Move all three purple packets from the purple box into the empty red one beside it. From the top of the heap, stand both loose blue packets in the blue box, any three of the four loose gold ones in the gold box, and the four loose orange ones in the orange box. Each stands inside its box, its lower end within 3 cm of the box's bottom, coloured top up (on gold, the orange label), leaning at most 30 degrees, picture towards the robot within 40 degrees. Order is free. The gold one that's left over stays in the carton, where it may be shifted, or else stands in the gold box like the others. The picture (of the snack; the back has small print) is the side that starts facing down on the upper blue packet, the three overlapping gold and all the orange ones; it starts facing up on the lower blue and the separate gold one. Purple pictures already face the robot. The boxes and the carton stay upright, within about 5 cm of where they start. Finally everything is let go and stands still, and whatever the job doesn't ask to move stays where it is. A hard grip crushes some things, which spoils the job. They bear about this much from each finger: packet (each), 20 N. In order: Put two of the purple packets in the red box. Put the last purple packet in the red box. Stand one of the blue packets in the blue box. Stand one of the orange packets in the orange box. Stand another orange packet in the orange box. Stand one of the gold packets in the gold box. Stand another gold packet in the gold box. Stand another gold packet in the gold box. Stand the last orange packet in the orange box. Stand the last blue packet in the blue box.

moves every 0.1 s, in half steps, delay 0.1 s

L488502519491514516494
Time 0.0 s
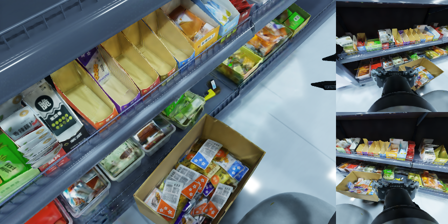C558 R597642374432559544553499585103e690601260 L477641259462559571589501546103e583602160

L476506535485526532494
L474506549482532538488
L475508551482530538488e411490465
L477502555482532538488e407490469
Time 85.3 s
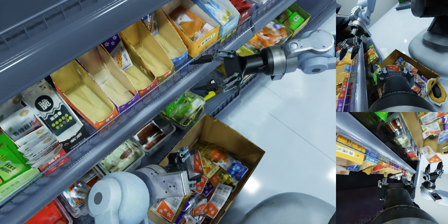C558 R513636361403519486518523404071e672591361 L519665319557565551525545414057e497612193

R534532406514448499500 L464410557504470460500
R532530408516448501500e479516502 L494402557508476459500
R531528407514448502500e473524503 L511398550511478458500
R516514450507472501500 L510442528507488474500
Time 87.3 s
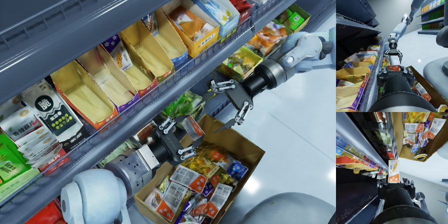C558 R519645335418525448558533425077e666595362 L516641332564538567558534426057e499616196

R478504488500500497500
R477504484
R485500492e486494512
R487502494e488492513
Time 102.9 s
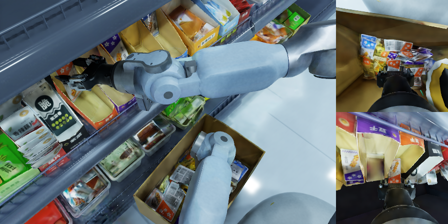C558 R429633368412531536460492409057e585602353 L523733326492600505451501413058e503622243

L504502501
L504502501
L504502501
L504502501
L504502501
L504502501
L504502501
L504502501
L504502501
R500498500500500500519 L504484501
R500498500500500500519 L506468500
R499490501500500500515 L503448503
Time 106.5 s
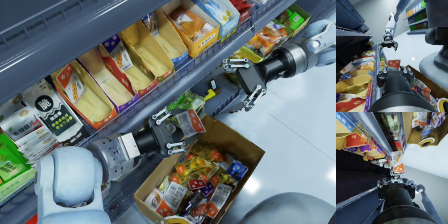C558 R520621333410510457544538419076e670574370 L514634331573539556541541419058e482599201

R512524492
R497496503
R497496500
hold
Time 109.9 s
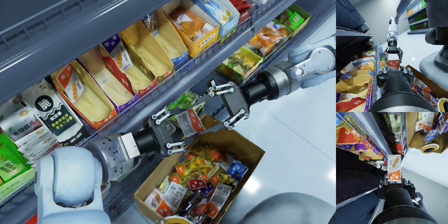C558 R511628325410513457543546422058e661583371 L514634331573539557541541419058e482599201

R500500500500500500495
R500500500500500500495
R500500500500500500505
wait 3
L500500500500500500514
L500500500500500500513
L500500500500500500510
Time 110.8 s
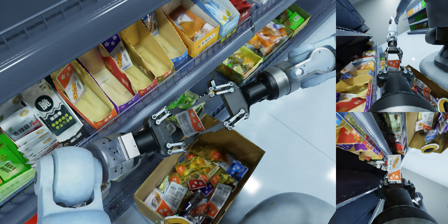C558 R511628325410513457543546422058e661583371 L514634331573539557541541419063e482599201

hold
hold
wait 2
L487492491
L474486481
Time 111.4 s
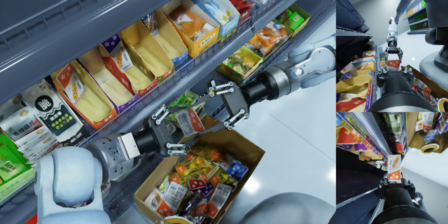C558 R511628325410513457543546422058e661583371 L514634331573539557541541419069e482599201

L462482473
L458480472
L454494461498500511500
L451508450494502522500
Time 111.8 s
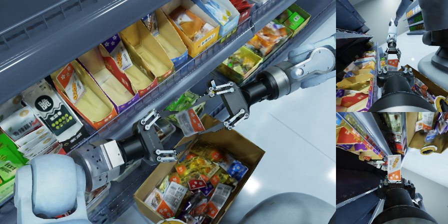C558 R511628325410513457543546422058e661583371 L507631325573540556541541418069e481595197

R480472517485516492500 L468538443492506536500
R458442535472530483500 L485562446491510546500
R441424535467534483500 L500574449489516547500
R434426534465536485500 L505576450489518547500
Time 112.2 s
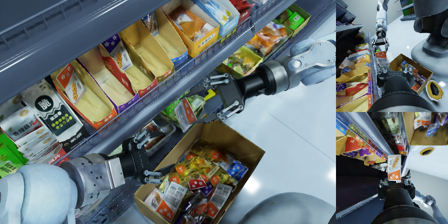C558 R505623331406516470534531411058e660583371 L500641314561562550525545414069e480589191

R421436531467536486500 L505576459489522544500
R409438531467534486500 L505576462489526542500
R399448530468536487500 L506576470491532540500
R394454533473538489500 L506574476492536539500
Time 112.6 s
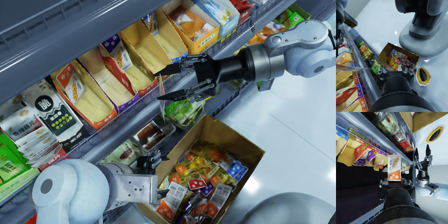C558 R488612339403523491510504401058e647588373 L500658306544583535495541409069e481589190

R391476525478538488500 L508574483493538534500
R385486522483540490500 L508574485493540531500
R388514504494542489500e334564441 L508574491493542529500
R392532491505542491500e332558420 L508574497494542527500e492518547
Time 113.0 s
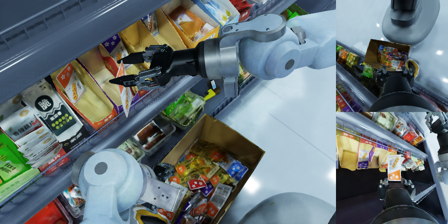C558 R466607344406531516480490402058e620598369 L500674302528594521461531413069e480593196

R438534485503524494500 L504574501493544526500e490512550
R481524497501508496500 L503570503494546524500
R502508513 L505566510497546521500
L506566508497546519500
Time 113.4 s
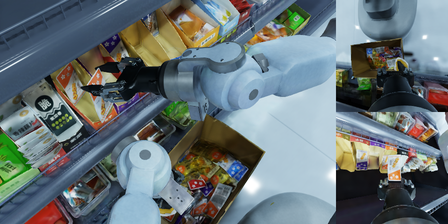C558 R455611342411534530466493406058e601605361 L501688302515598510430518431069e480597206

L506564514497548519500e490502556
L506562517498548517500e471470571
Re499488510 L499556518498550520500
Re499488510 L494554516498550520500
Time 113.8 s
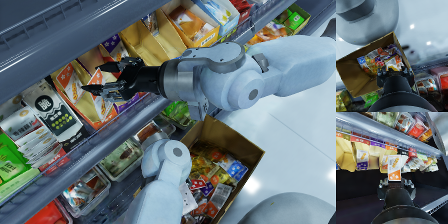C558 R456611343411534530466493406058e601604361 L503701305504600506409507459069e478597217

L499550518499550518500e478460583
L495546517498548520500
L494540519500548521500
L498538517500548521500
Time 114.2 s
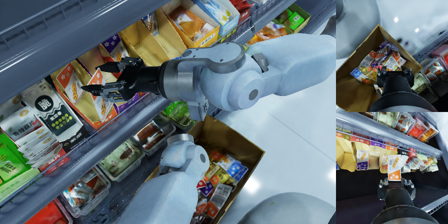C558 R456611343411534530466493406058e601603361 L503710310493599507400493493069e474591233

L498532514498548523500e502476572
L498526514498546523500e505474575
L492512509497544527500
Re499488510 L490506499494542533500
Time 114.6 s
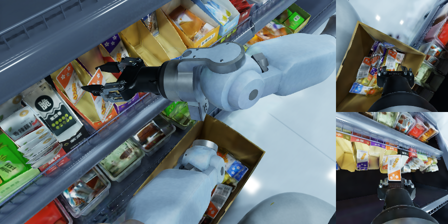C558 R456611343411534530466493406058e601603362 L503716313480597512406478526069e475588246

Re499488510 L497502497495526520500e508484548
L501500499499510504500e503486524
L492496503
L496498502
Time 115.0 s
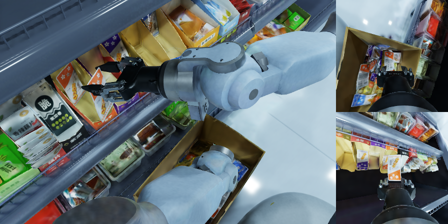C558 R456611343411534530466493406058e601602363 L503717312472595513414469540069e477586253

hold
hold
R480502519490484505500 L493514502500500500494
R459500539481470509500 L489528503501500501494
R464504567486480506500 L485536502501500501488e510492534
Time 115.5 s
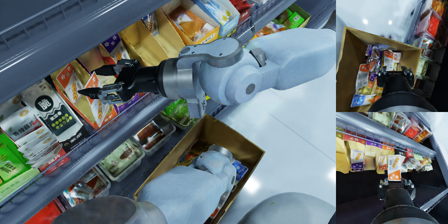C558 R453612342408533519475487404058e602600364 L502718313472595514414468540067e477585254

R470508551490488505500 L489538498501502499488e510486542
R476516527494494503500 L478532504501504501488
R484522529 L475532504500502503488
R490522520 L483534504500502500488e515502528
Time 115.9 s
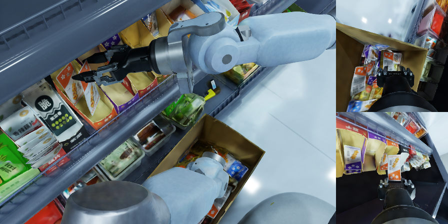C558 R447614351406531510483481403058e605597368 L499725313472595515414468541052e479585259

R494522516 L487538502501502499488e517502529
R494524516501500499500 L479534502501502501488
R492528515 L479534502501502501488
R475532518508506497500 L492524500500500500488
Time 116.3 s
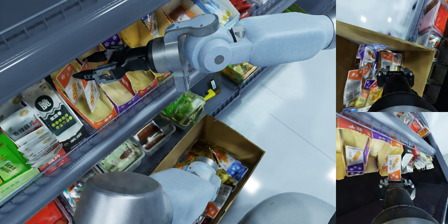C558 R446618355406531511483482403058e604597367 L497732314473595517415469542036e481586263

R460536520513514495500 L497510500500500500488
R454534521510520492500 L494504500499500501488
R453528528510522492500 L493502502500500503488
R462522530507520493500 L497500500501500501488
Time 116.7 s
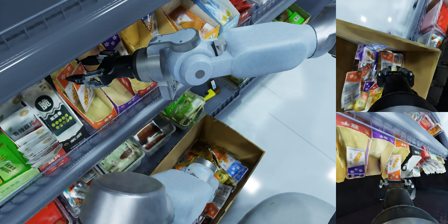C558 R438625360409534523472489405058e596599363 L496734314473595517415469542021e482587264

R470520527503518494500 L501502499500500500490e503494511
R474516528501518496500 L500500500500500500492e503492514
R474514528501518496500 L497498503500500500494
R484506518501512499500 L497498503
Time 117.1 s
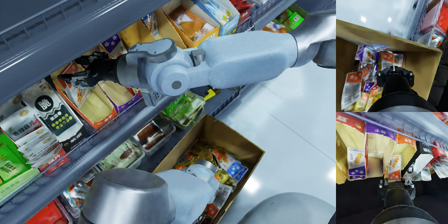C558 R432629365414537535459493409058e586599357 L497734314473595516415469542006e483587265

R493500507
Re497490506
Re499490507 L499500501500500500505
L500500500500500500505
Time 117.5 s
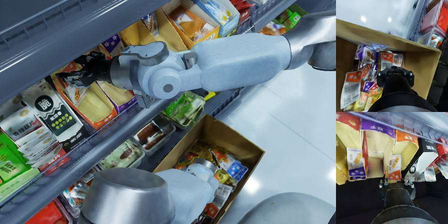C558 R431629366416537539456493410058e583598355 L496734314473595516415469542001e483586265

hold
hold
hold
hold
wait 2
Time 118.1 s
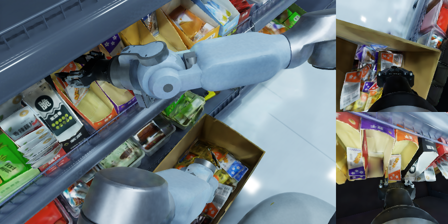C558 R431629366415537539456493410058e583598356 L496734314473595516415469542001e483586265

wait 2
L499504501
L497510503
L496512502
L496514499
L496514499
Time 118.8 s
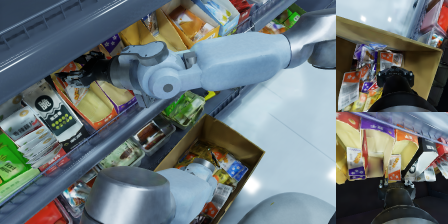C558 R431629366415537539456493410058e583598356 L496735315473595517415469542001e483587265

L496512499
L496514499
L497514500
L497514500
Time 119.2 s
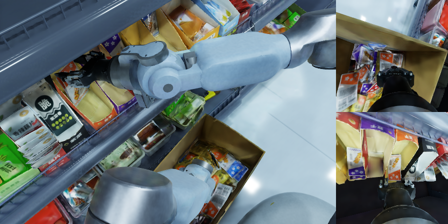C558 R431629366415537539456493410058e583598356 L495737315473595517415469542001e484588266

L500500500
L500500500
hold
hold
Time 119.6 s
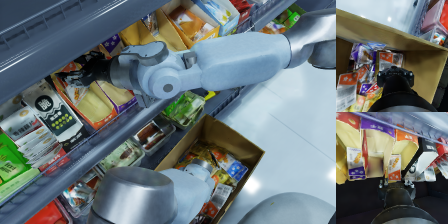C558 R431629366415537539456493410058e583598356 L495738315473595517415469542001e485589266

hold
L500500497
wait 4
L504498496
L507498493
L508496491
L509496490
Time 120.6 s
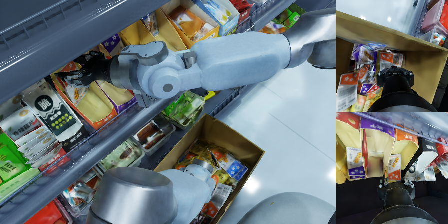C558 R431629366415537539456493410058e583598356 L495738315473595517415469542001e484589266

L511496491
L511498491
L512498492
L514496491
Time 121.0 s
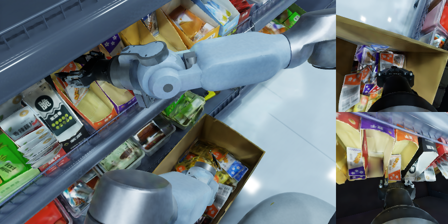C558 R431629366415537539456493410058e583598356 L497737313473595517415469542001e484589265

L514496491
L512496490
L512498490
L512498490
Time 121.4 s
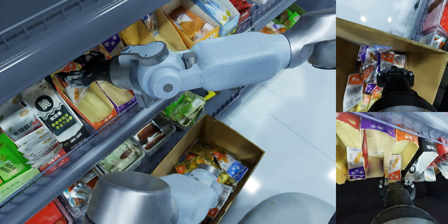C558 R431629366415537539456493410058e583598356 L498736311473595517415468542001e483588264

L508494494
L503490497
L499488499
L494488503
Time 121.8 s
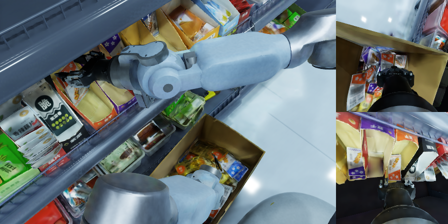C558 R431629366415537539456493410058e583598356 L500735310473595516415469542001e483588264

L494488503
L496488504
L497492503
L500496503
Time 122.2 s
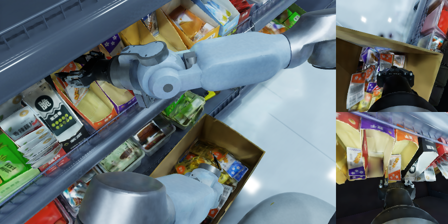C558 R431629366415537539456493410058e583598356 L498733310473595516415469542001e482586263

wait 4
R500504500
R500510500
R500514500
R501512499
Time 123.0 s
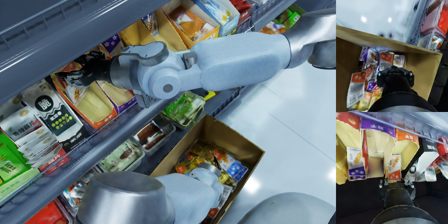C558 R431630367416537539456493411058e583597356 L499733311473595517415469542001e482586263

R500514497
R501518496e497492506
R501522496e497490506
R500500500500500500500
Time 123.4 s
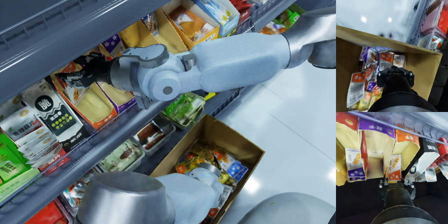C558 R430630367415535539456492411058e583597356 L499733311473595517415469542001e482586263

R500500500
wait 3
R501508499
R501512499
R501514499
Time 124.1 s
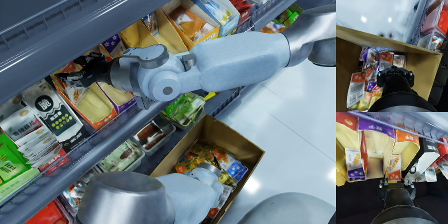C558 R430630367415535539456492411058e583596357 L499733311473595517415469542001e482586263

R501518496500498497500
R503522494
R500500500500500500500
R500500500
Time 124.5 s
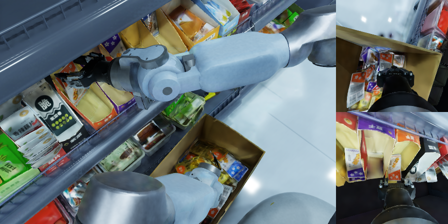C558 R430630367415535539456492411058e583596356 L499733311473595517415469542001e482586263

hold
hold
R500502500500500500518 L513470498494494486540
R501502499500500500518 L524442497490488469540
R499494499500500500514 L523420505488490462540
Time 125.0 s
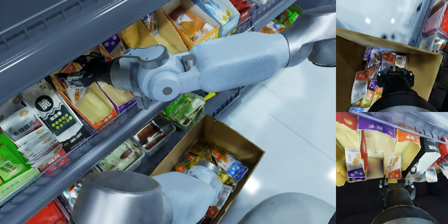C558 R430630367415535539456492411066e583596356 L501730309480597512411477540020e480582263

R497484500 L527420497487496461540
R494476503 L525450487486512468531e490428517
R492468503e494476513 L517480478485524472519e507448536
R514470494e511482521 L492534479488520478506
